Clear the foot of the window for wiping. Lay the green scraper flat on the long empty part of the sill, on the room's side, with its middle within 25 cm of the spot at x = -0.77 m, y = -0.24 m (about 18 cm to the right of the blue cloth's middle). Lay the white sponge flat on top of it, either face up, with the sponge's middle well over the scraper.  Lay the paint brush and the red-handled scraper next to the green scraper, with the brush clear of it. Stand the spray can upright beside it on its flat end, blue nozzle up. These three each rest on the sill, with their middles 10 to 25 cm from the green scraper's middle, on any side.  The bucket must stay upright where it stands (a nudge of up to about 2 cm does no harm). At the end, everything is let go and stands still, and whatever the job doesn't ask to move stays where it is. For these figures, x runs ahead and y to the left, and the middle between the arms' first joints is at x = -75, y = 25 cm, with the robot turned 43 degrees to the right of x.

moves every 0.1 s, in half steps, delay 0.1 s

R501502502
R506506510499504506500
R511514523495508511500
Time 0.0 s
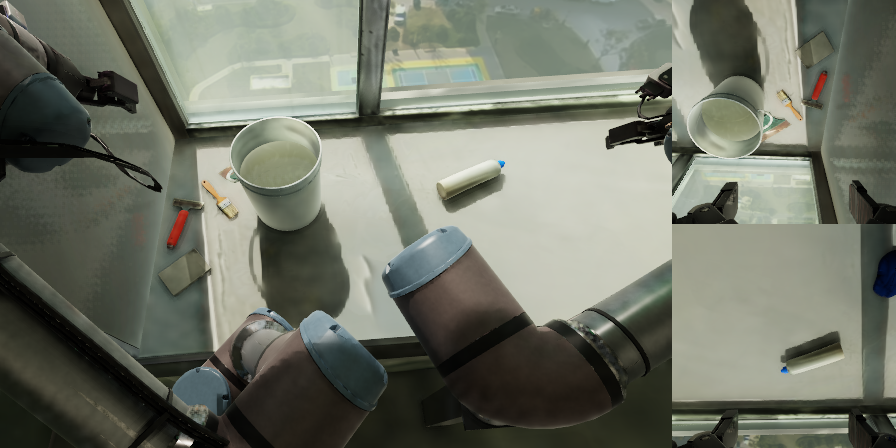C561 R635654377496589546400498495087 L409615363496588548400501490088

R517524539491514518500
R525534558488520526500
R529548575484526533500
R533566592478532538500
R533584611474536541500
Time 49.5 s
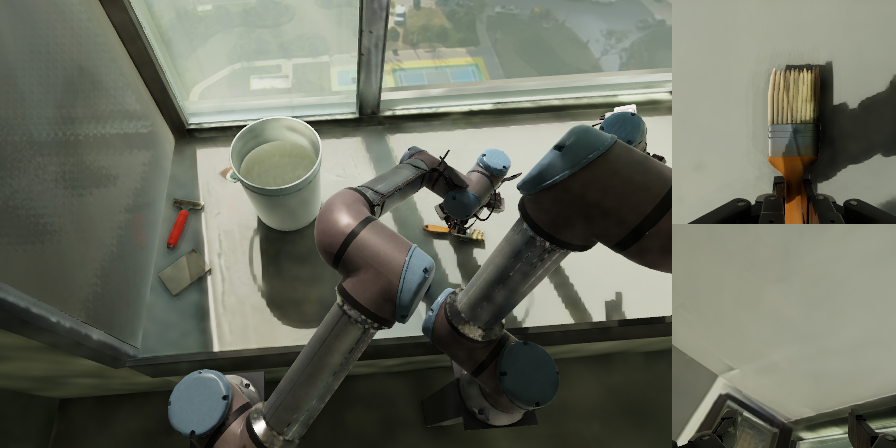C561 R684713413560572534431525568087 L582777395488599493482491402016

L500506500500500500530
L500504500500500500530
L500502500500500500530
L500500500500500500530
L500500500500500500523
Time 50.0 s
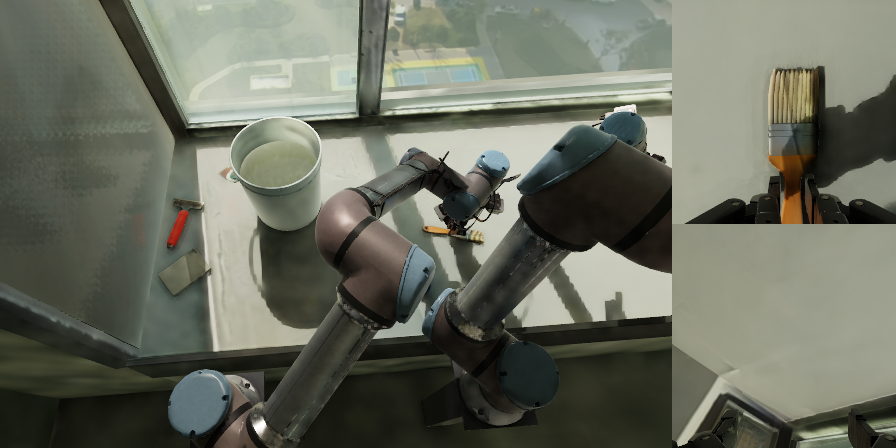C561 R684713413560572534431525568087 L582779396488599493482491402038

L500500500500500500508
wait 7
L500490500
L500482500
L500472500
L502464500
L502456500500500500522
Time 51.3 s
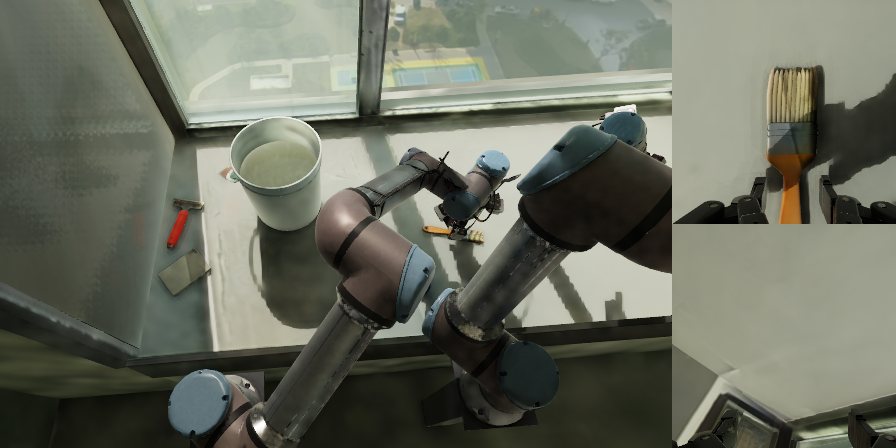C561 R684713413560572534431525568087 L582778395488599493482491402046

L503454503500500500522
L503454503500500500540
L503456503502500500540
L502464500502500500532
L502472500502500500520
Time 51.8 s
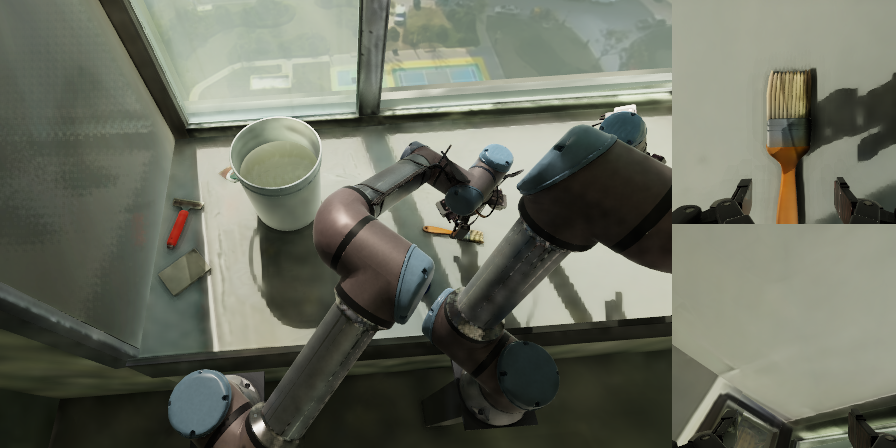C561 R684713413560572534431525568087 L582772395488599493482491402079

L502480500500500498510
L504486501
L504490501
L502492500
L502492500
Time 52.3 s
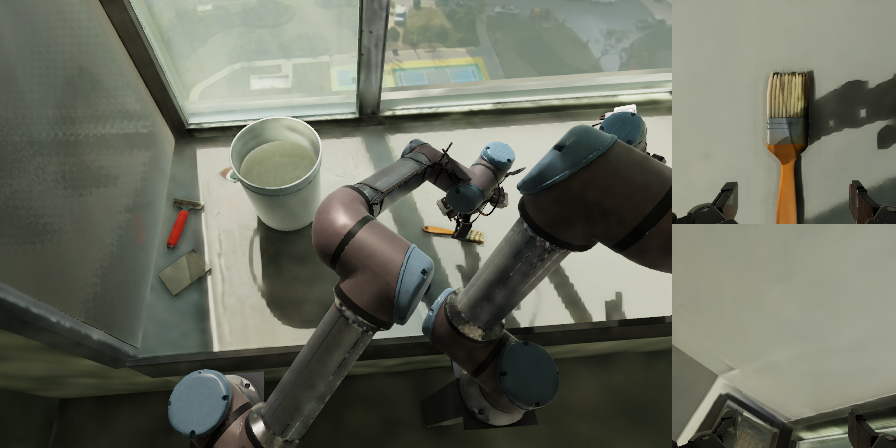C561 R684713413560572534431525568087 L582771395488599493482491402088

L500494500
hold
hold
hold
hold
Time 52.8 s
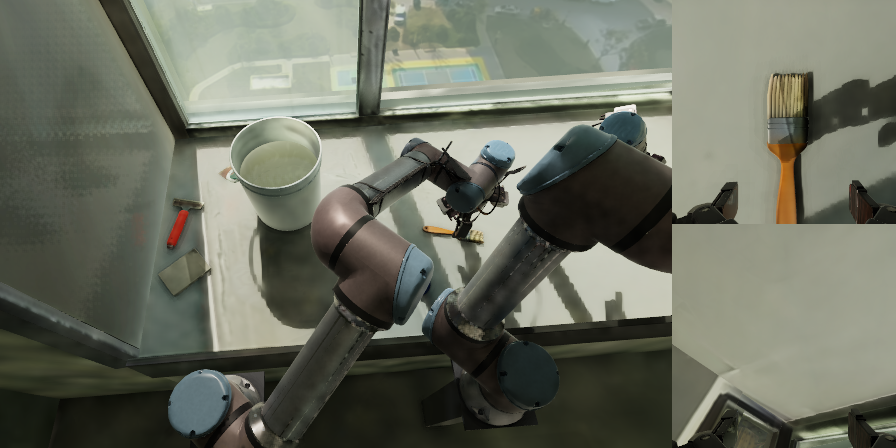C561 R684713413560572534431525568087 L582770395489599493482491402088

hold
L500502500502500500460
L500502500502500500460
L500502500501500502460
hold
L502500500500500500460
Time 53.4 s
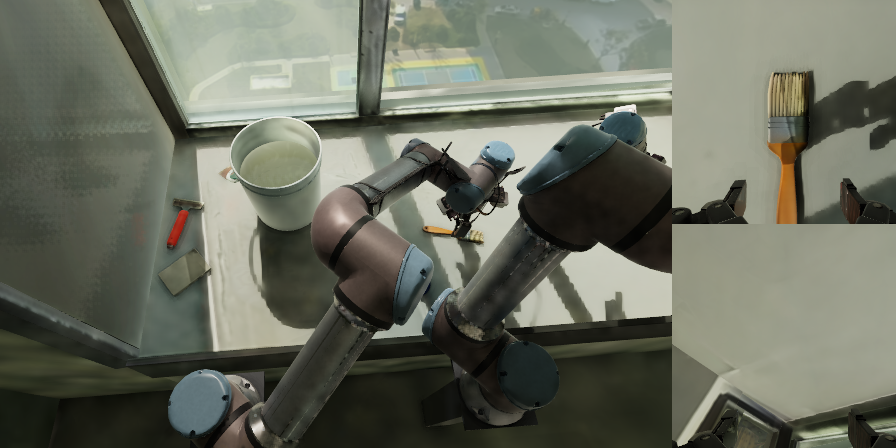C561 R684713413560572534431525568087 L582770395488599494482492402063

L502500500500500500460
L502502500498500500460
L500502500498500500460
L500502500498500500461
L498504500498500500474
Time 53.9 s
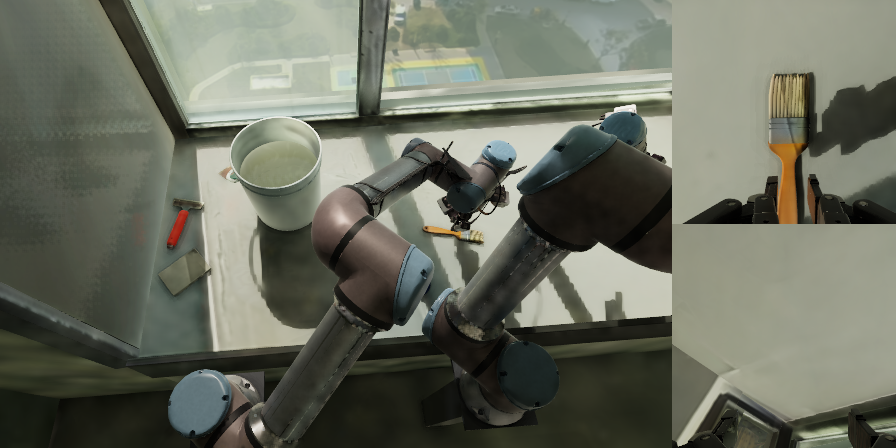C561 R684713413560572534431525568087 L583769396488599494482492402020

L498502500500500500488
L498502500500500500492
hold
hold
hold
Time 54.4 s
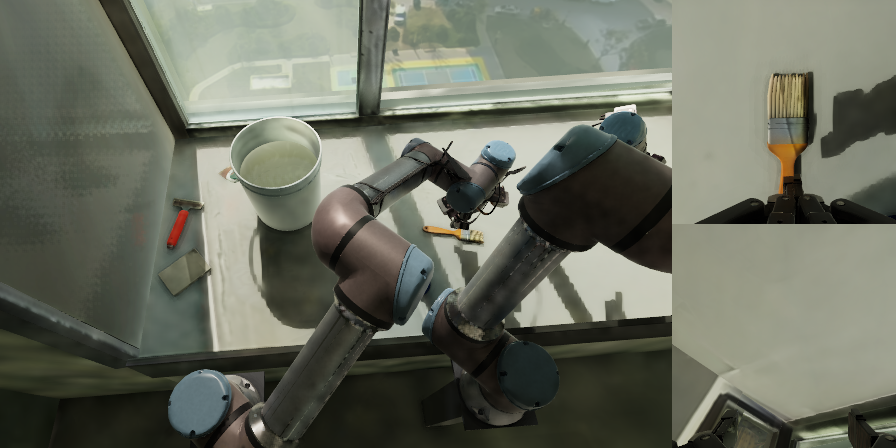C561 R684713413560572534431525568087 L582770395488599493482491402001

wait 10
L499498506500496500500
L489492520501488496500
L475484543500474492500
L456474572499456485500
L436462602498438481500
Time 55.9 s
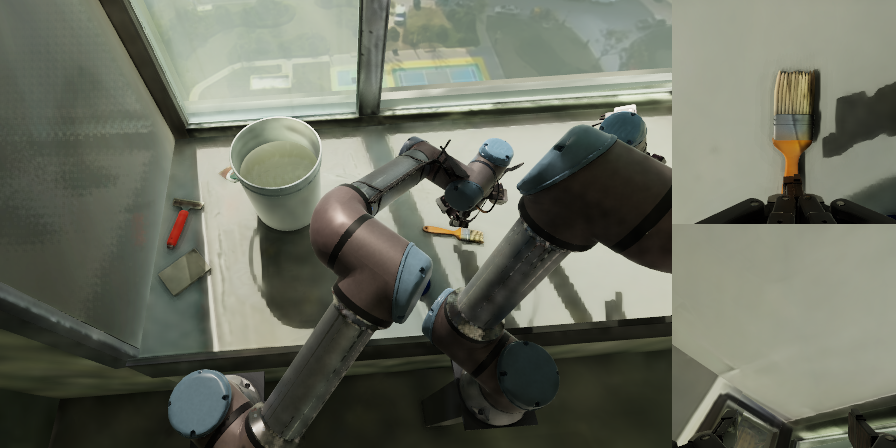C561 R684713413560572534431525568087 L581768398491599493489492401001

L413450629498422475500
L391436655497406470500
L367424674496392466500
L343410690495380462500
L371428650495406468500
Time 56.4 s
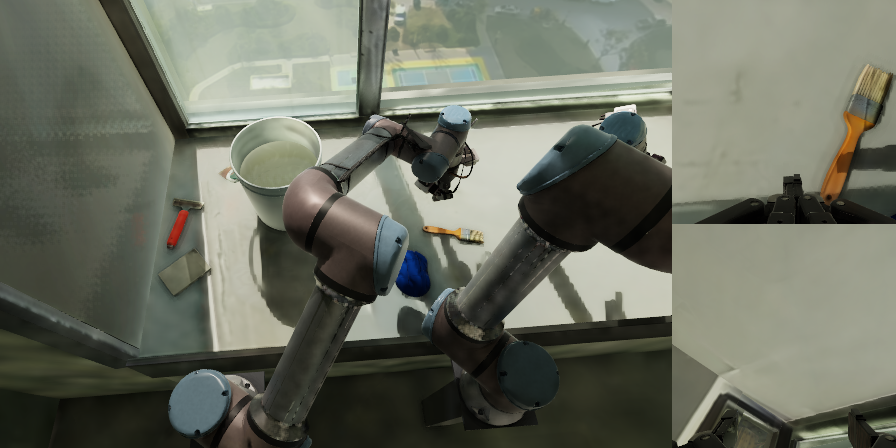C561 R684713413560572534431525568087 L566759420509599492533489406001

L353416656494400466500
L331406663491394461500
L360424629493416469500
L330408642490404463500
L304394648488396458500
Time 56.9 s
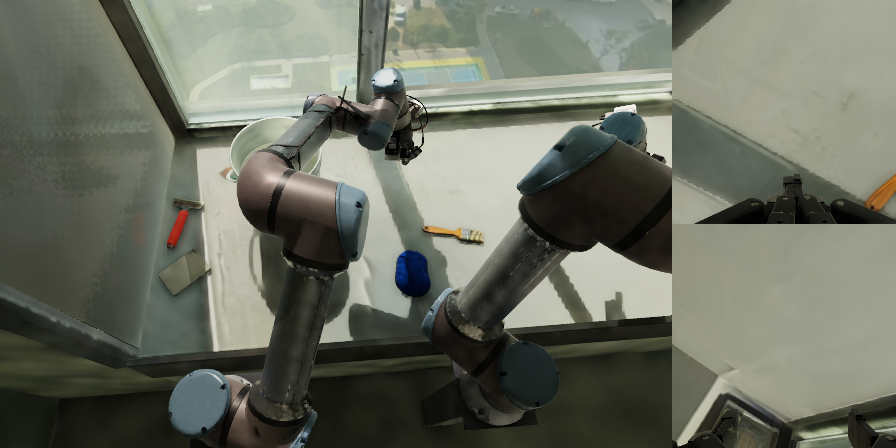C561 R684713413560572534431525568087 L544746443530595498572477434001

L338412617490416465500
L307396624489406460500
L283384622487402454500
L322406597490422463500
L296392597488414456500
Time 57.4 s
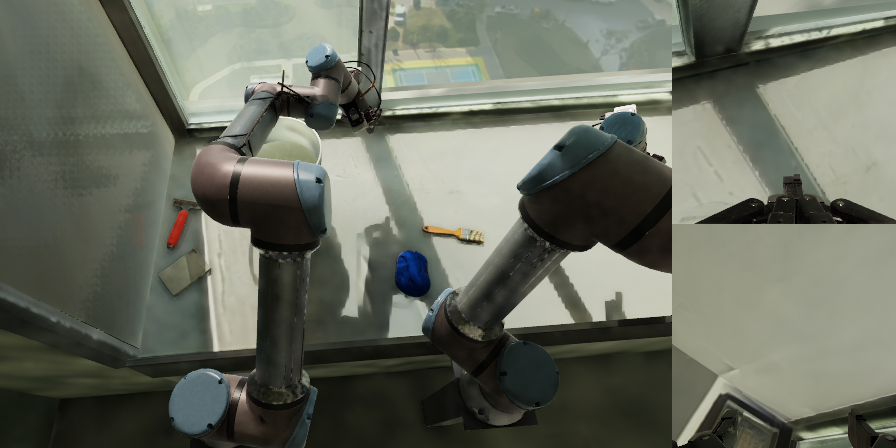C561 R684713413560572534431525568087 L515731463547587512587457477001

L277382590487412454500
L319406569489430462500
L299394565489426458500
L289390556488426454500
L274382550489424450500
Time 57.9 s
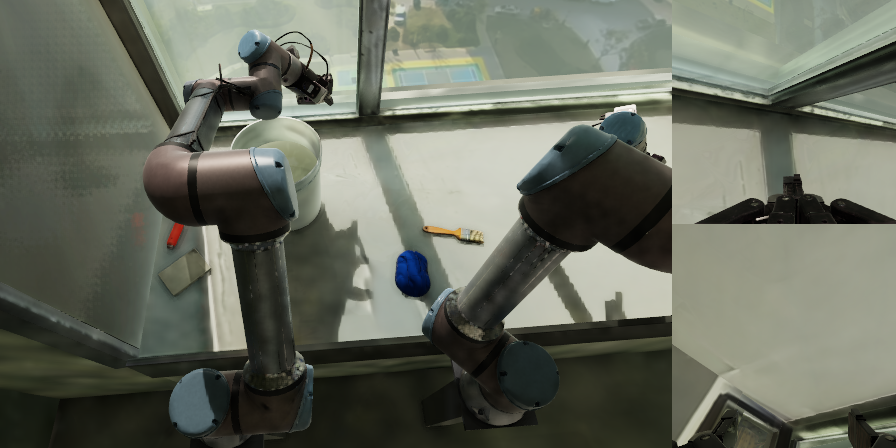C561 R684713413560572534431525568087 L486715474556577529578438514001

L321408535491442461500
L325410526493446461500
L337416518492450463500
L345420512494454466500
L365430506495460470500
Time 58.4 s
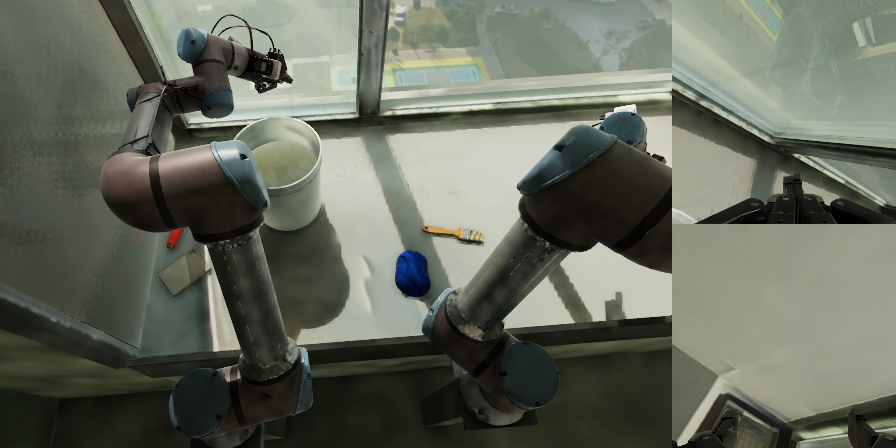C561 R684713413560572534431525568087 L458700479561566544554425538001

L396446504495470476500
L432466500497480485500
L461482501498490491500
L480492499499494496500
L490498500
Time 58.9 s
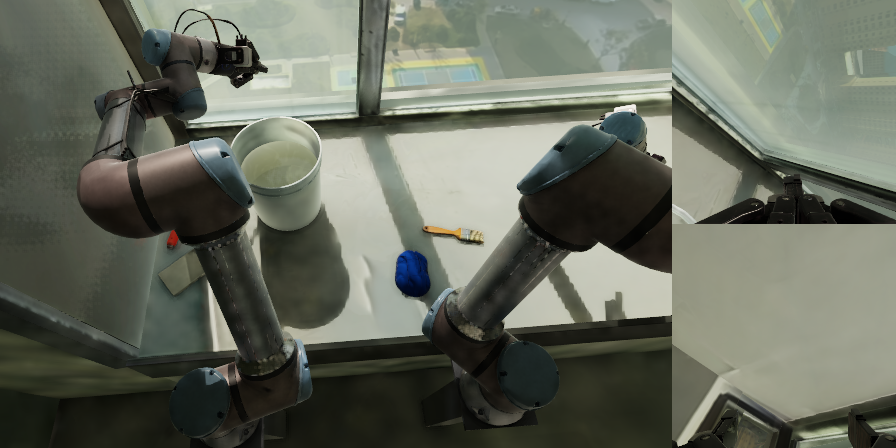C561 R684713413560572534431525568087 L446693480561561550542421545001

L494500499
L496502499
hold
hold
L500516502498502500500
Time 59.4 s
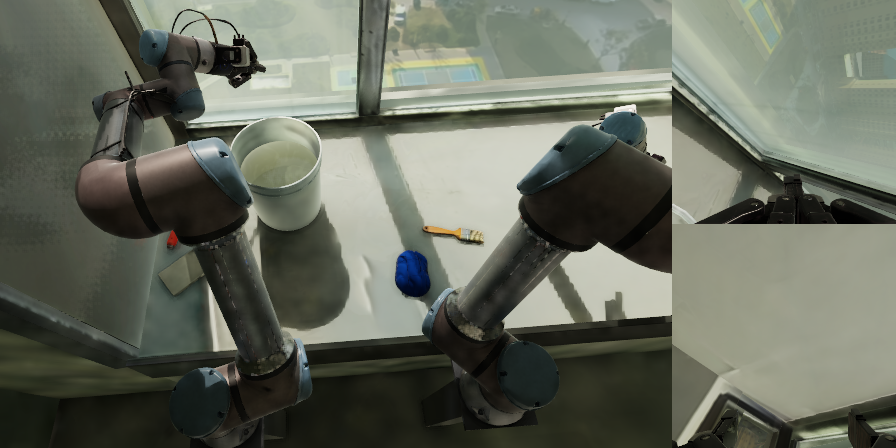C561 R684713413560572534431525568087 L445693480561561551541421546001

L498552508488504499500
L495610511475506500500
L495676511458510502500
L497736503442514502500
L504782484430520502500
L505730481442518500500
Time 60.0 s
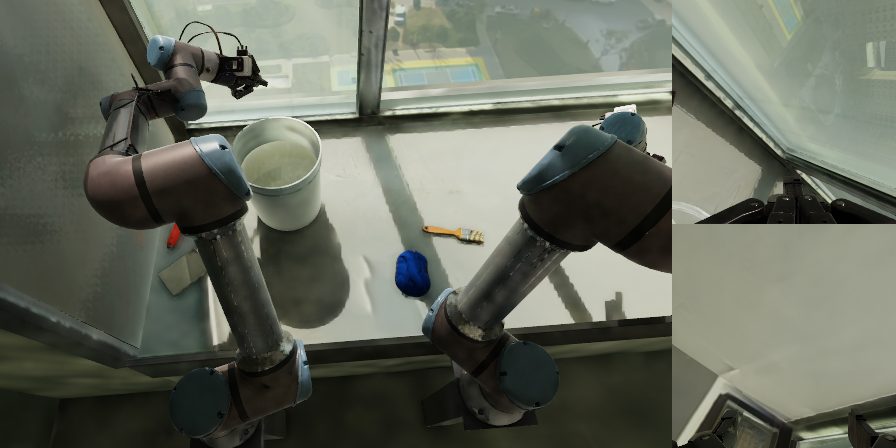C561 R684713413560572534431525568087 L444715481562569536544431558001

L510744459438522500500
L517748440436524499500
L515696446449520498500
L519700430447522497500
L521688421448524496500
